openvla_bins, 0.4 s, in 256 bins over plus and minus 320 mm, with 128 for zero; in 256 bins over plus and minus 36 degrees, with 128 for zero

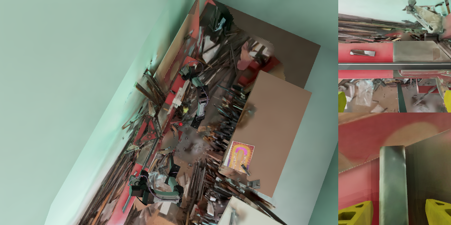R 157 -402 1522, -41 -36 84, 72 -69 6, 48. L -237 517 1141, -41 -11 91, 41 -91 8, 94. Camera 1578, 0 -9 -100

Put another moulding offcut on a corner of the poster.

128 128 128 129 128 128 131 128 128 128 128 128 128 255
